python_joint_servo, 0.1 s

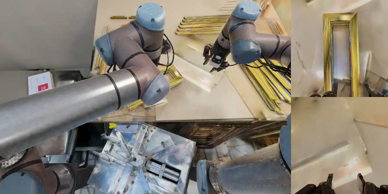R joints 82 -81 112 -121 -90 -128, 517 -327 112, 0 1 -100, -87 -50 0, 48. L joints 33 -76 97 -111 -90 -176, 422 -18 171, 0 0 -100, -87 -49 0, 47. Camera 82 5 750, 39 -1 -92, -1 -100 1
right.servo_j([1.424, -1.409, 1.953, -2.116, -1.574, -2.229])
right.gripper.move(0.048)
left.servo_j([0.580, -1.328, 1.694, -1.944, -1.578, -3.068])
left.gripper.move(0.047)

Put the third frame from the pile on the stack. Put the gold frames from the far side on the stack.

right.gripper.move(0.047)
left.servo_j([0.587, -1.343, 1.696, -1.932, -1.578, -3.061])
